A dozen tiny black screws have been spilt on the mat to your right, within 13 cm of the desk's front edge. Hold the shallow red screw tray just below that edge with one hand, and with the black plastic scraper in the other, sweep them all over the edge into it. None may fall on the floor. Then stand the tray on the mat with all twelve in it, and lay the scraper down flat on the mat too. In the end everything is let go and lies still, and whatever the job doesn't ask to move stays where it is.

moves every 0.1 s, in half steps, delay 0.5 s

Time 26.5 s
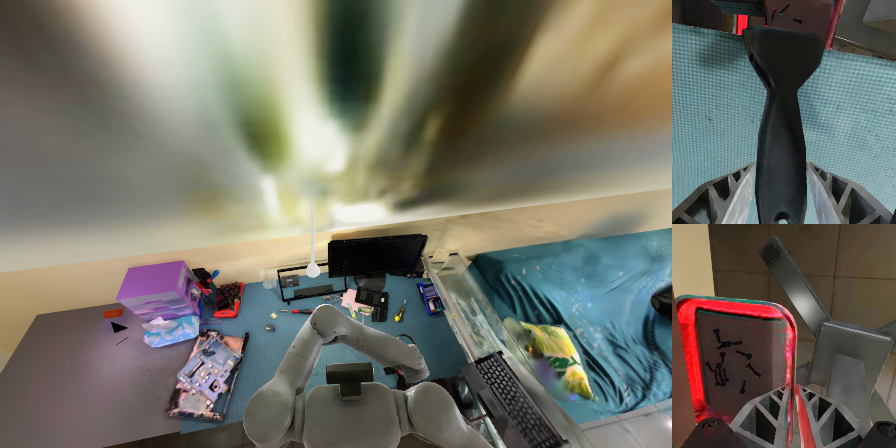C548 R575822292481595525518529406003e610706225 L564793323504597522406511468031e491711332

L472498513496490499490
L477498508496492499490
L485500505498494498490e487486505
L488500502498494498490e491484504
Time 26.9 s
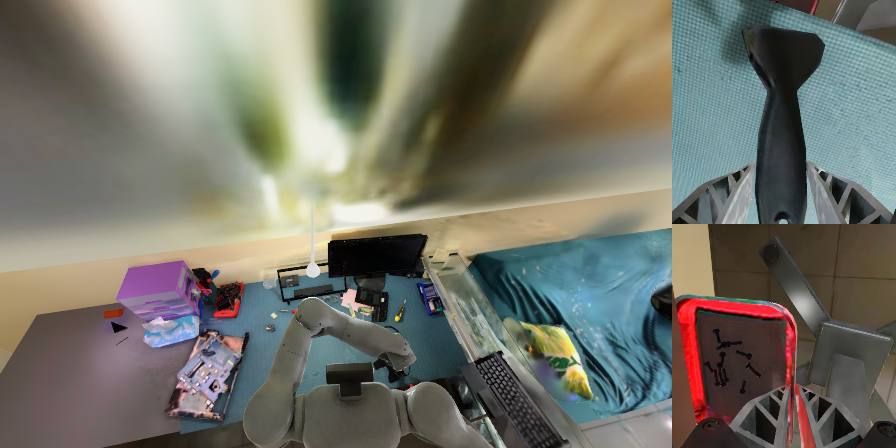C548 R575822292481595525518529406003e610706225 L551790329502598518413511452031e479708337

L487498508
L489500508500496500490
L491500506498496500490
L491500504
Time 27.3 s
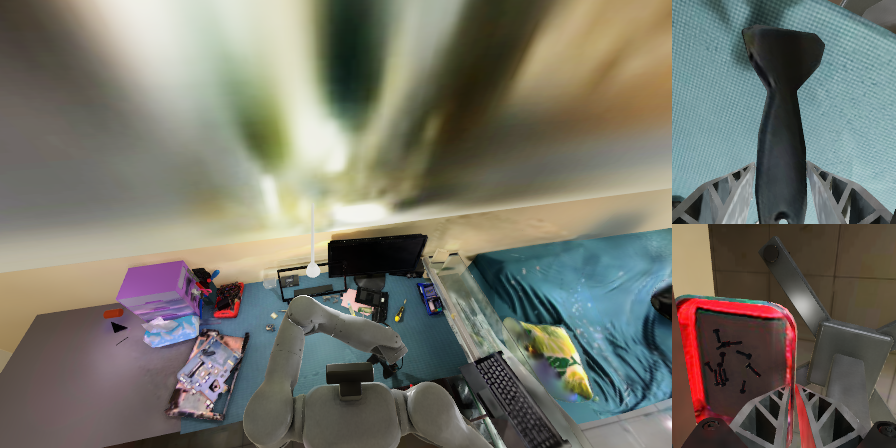C548 R575822292481595525518529406003e610706225 L546790331502599515417510445031e472708338

L491498504498496500490
L490498502
L496500501
hold
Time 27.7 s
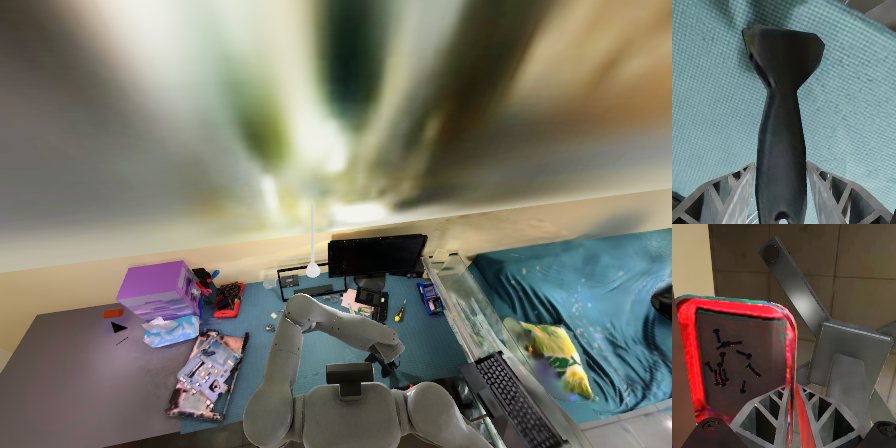C548 R575822292481595525518529406003e610706225 L543790332502599514419510442031e470707339

Le500490502
Le500490502
hold
hold
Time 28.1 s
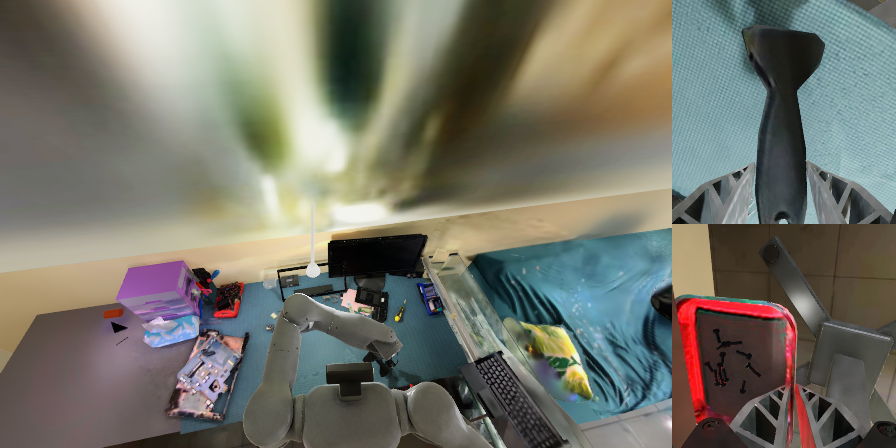C548 R575822292481595525518529406003e610706225 L542790333501599514420509441031e468706339

hold
R504504477 L496504501497496496490
R508508456502500502498 L490508500495492495490
R513510439 L483514497490488492490
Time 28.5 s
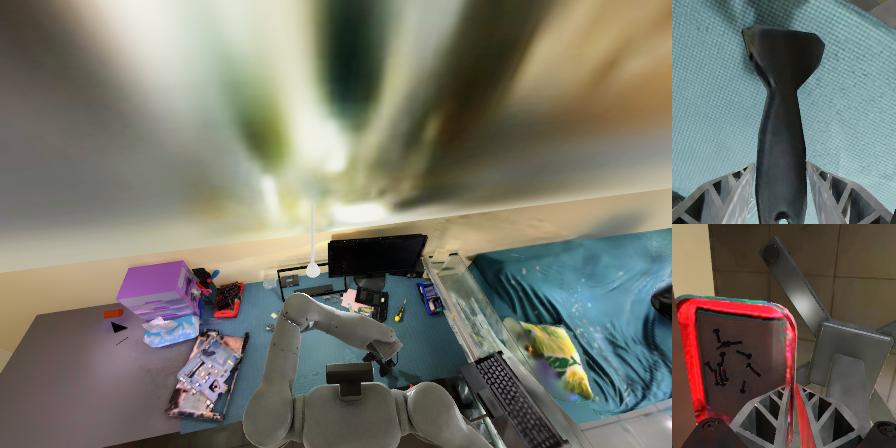C548 R575822292481595525518529406003e610706225 L541790333501599513420509440031e468705339

R514508432 L483518495488486490490
R520478452 L477522496486482488490
R527450471 L477522496484482489490
R522460488 L483514497489488494490
R521460492 L485514497490488492490
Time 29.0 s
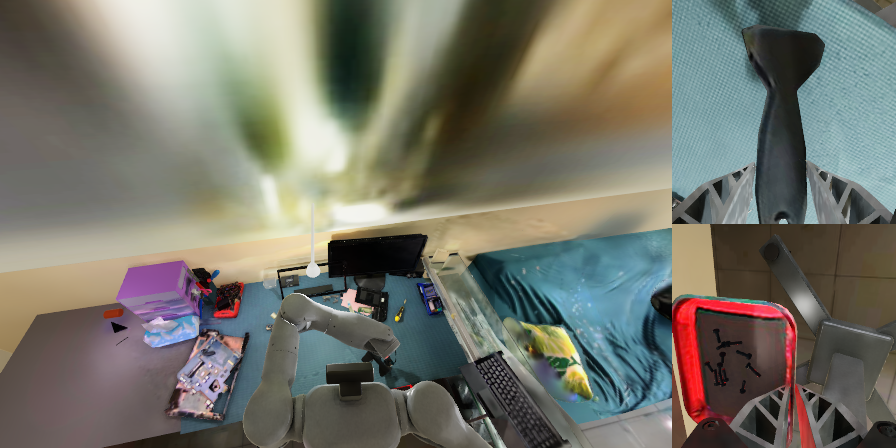C548 R576823288480594527518531407003e609703223 L540791333504599512423510437031e465707339

R522444500 L483516495488486490490
R520452500 L481516495489488494490
R519460517 L485514497490488492490
R522458541 L483518495488486488490
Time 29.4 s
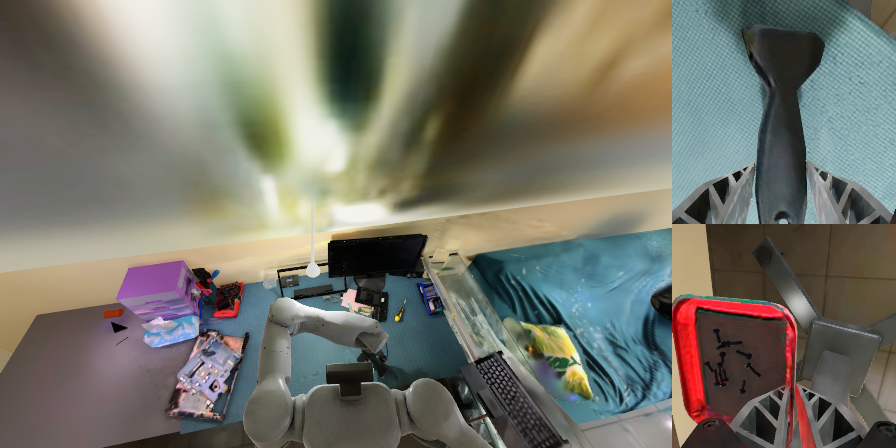C548 R580818280480594527518530406003e606692220 L536795333510599504431509428031e455714338

R517468538 L483516495488488492490
R510488545 L485514497491490494490
R505500562 L487514496490488492490
R504500577 L483516497488488492490
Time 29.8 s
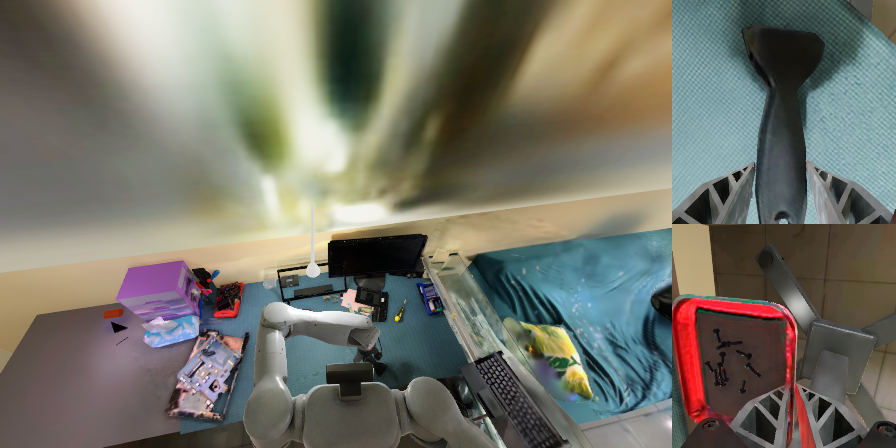C548 R584808280480595526518530406003e604683220 L533797333515599498438508422031e448719336

R502502577 L483516497488488492490
R504502579 L482518499490486492490
R502502579 L481520497490486492490
R502504569e542532551 L487520494490490492490
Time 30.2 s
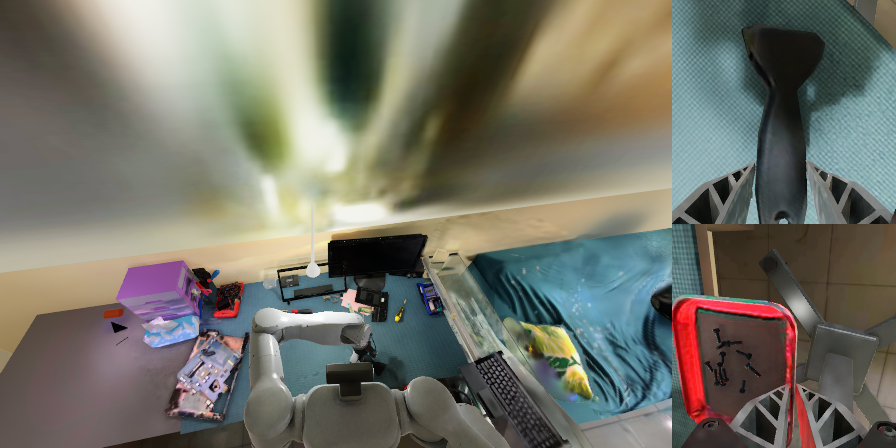C548 R586804286481595525517528406003e604682221 L531800333521598494444507417031e442723333

R502504557e535524548 L491518496493494493490
R502504546 L494516499493496495490e488504492
R503504538 L494514499495496497490e491500496
R502502532 L492512501498496498490
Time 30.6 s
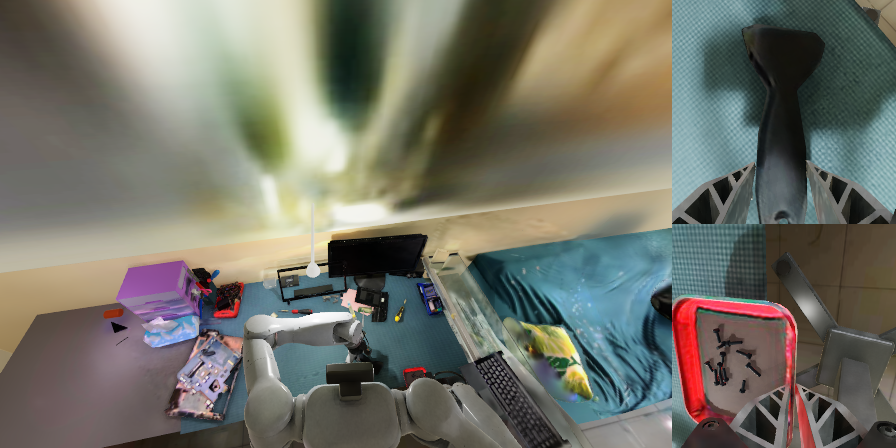C548 R587804303481595525517529406003e613692228 L527803333528595489453503412031e434728328

R502502520 L496508499
R500508512 L498508498
R501512508 L500508498
R499512506 L500510498498500498490
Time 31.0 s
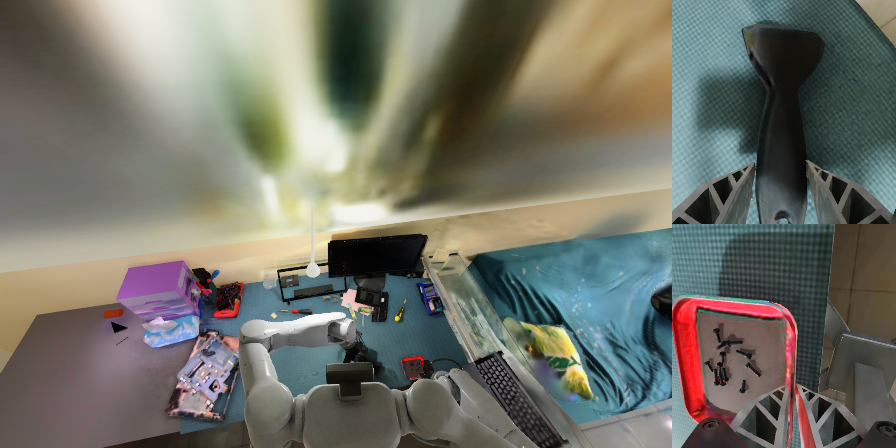C548 R588805312480595526517529406003e619697235 L526806332533593485457501410031e431730325

R499510506 L499510496
R499512506 L498508498
R501512508 L498508498498500498490
R501510506 L500508498
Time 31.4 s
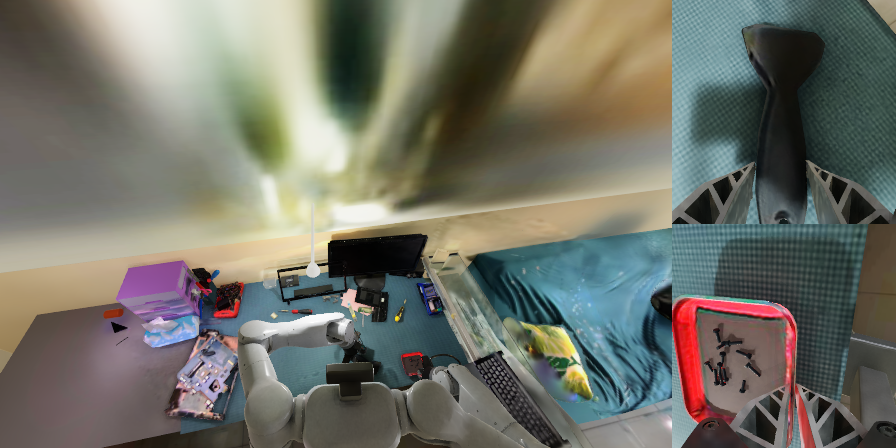C548 R588806316481595526518530406003e621699239 L525808332534593485458501409031e430730325

R501504504 L499504496
L499502496
hold
hold
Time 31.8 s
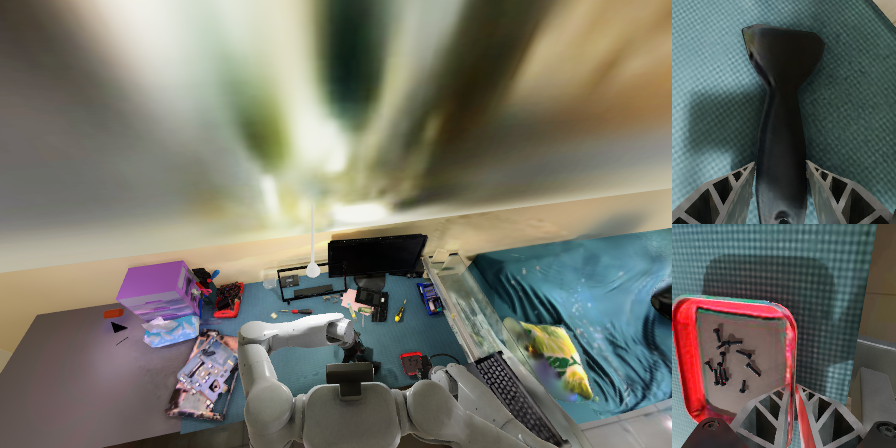C548 R588808317481595526518530406003e622700241 L525809332535592484458500409031e430731324

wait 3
R500500500500498500515 L500500500500500500520
R500500500500498500515 L500498500500500500520
R500498500500500500510 L500498500500500500517
hold
R501482496 L498474502
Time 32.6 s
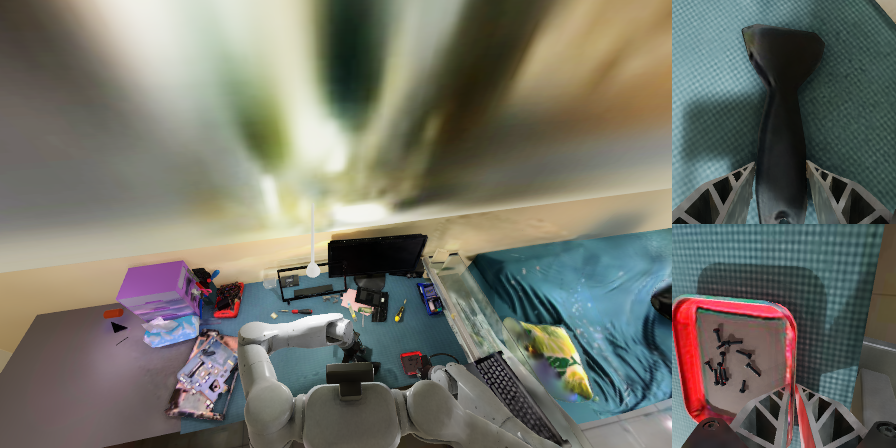C548 R588809317481595526518530406003e623700242 L525810332535592484458500409031e430731324

R502466489 L496450503
R507450493 L488426512
R510440498 L478414514
R511440506 L475416519
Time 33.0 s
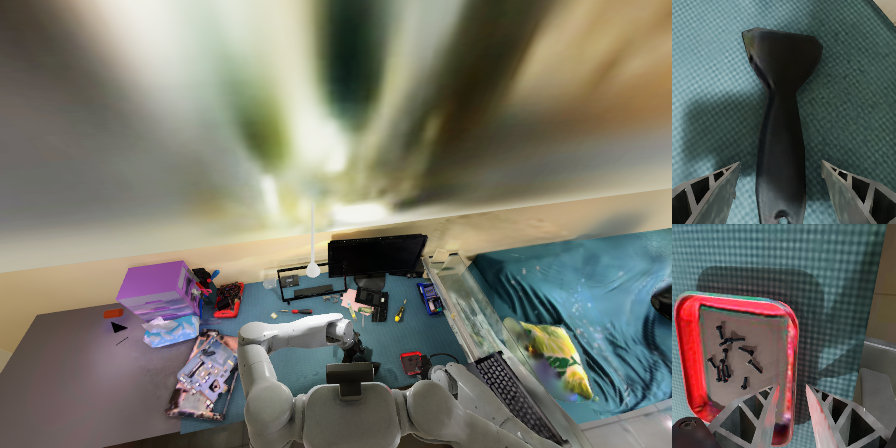C548 R588809318480594526518530406016e623700242 L525810332535592484458500409049e430731324

R509444506 L479424518
R507468503 L488458512
R504490501e492508487 L498486509
Re495508493
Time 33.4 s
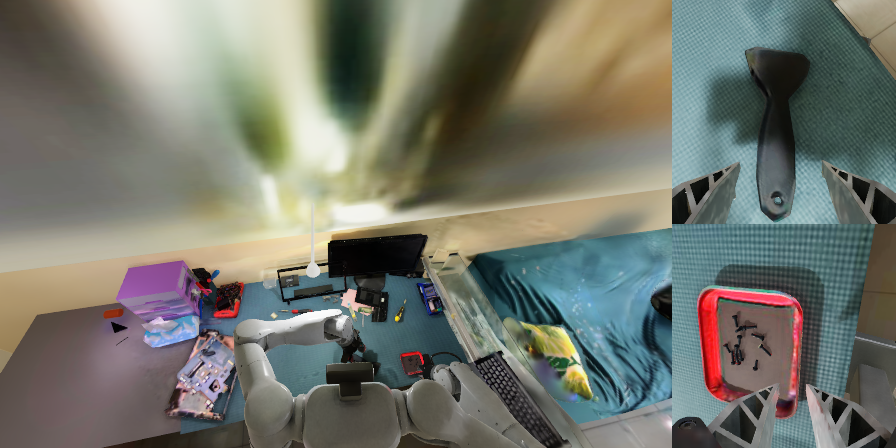C548 R588801317480595526519529406016e620698237 L523799332535592482458499409050e427727325

hold
hold
hold
hold
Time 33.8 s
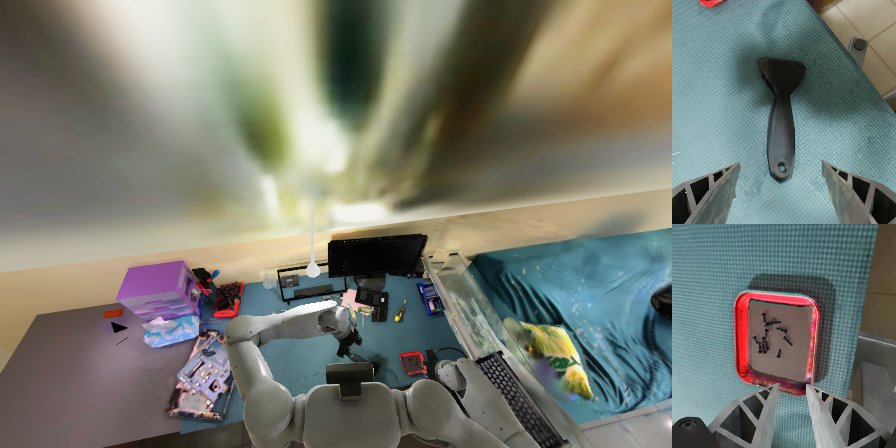C548 R590793318480594526518530406016e617696232 L520788334535592484458500409050e423720325

hold
hold
hold
hold
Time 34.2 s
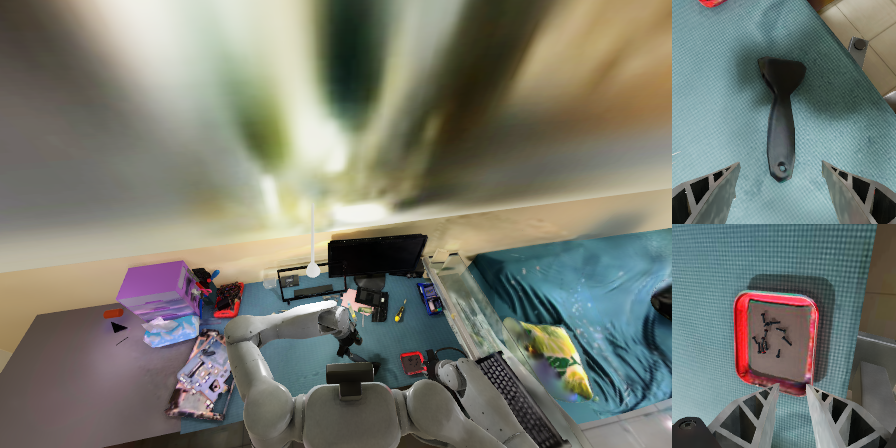C548 R590793318480594526518530406016e617697232 L520788334535592484458500409050e423720325

hold
hold
hold
hold
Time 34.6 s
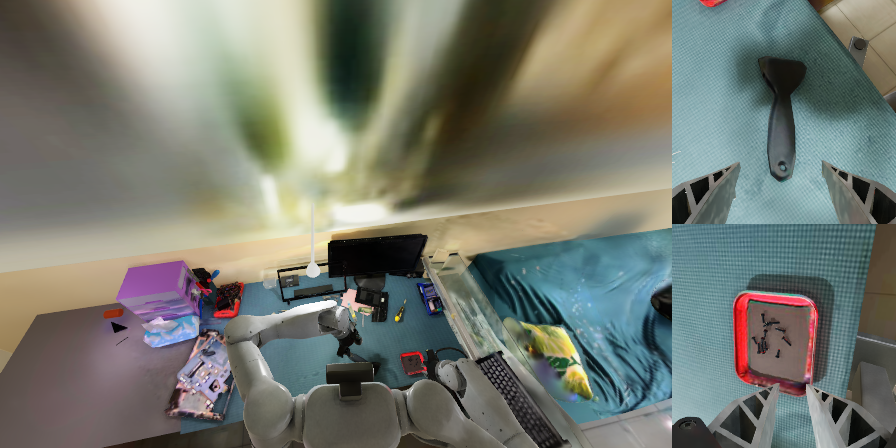C548 R590793318480594526518530406016e616697231 L520788335535592484458500409050e423720325

hold
hold
hold
hold
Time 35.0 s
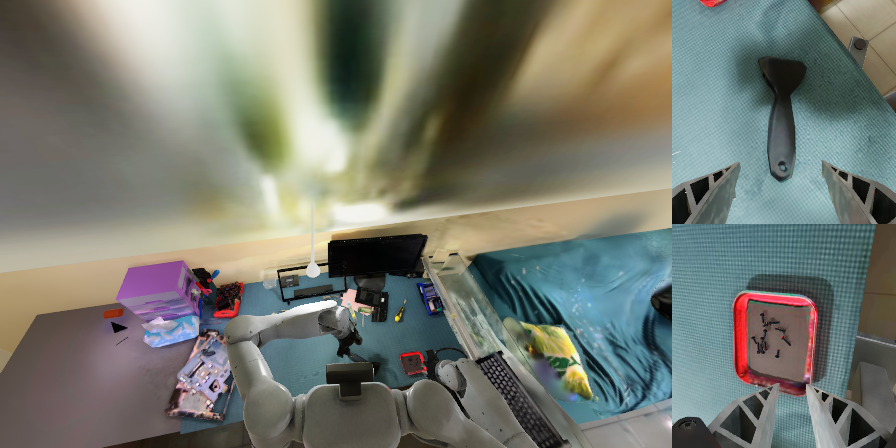C548 R590793318480595526518530406016e616697231 L520788335535592484458500409050e423720325

done
